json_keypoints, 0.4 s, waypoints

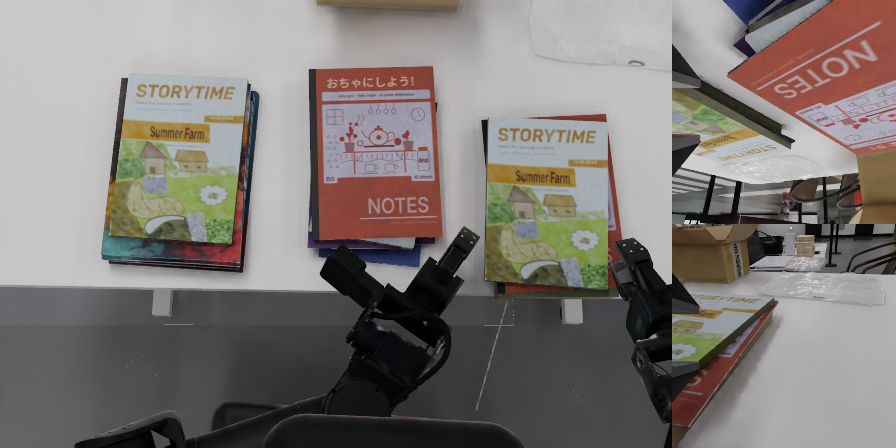R 365 -336 78, 83 24 -50, -48 -14 -87, 36. L 361 -117 78, 75 -44 -49, 42 -26 87, 36. Camera 138 31 1152, 22 2 -98, 9 -100 0
{"right": {"points": [265.7, -365.8, 138.0, 378.9, -332.5, 102.3, 351.8, -340.4, 53.5]}, "left": {"points": [271.5, -63.3, 137.4, 373.0, -123.7, 102.3, 349.4, -109.4, 53.9]}}

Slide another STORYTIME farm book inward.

{"right": {"points": [264.1, -373.8, 137.4, 377.4, -340.5, 101.9, 350.2, -348.5, 52.9]}, "left": {"points": [273.3, -78.3, 136.5, 374.7, -139.2, 101.6, 350.9, -124.7, 52.6]}}
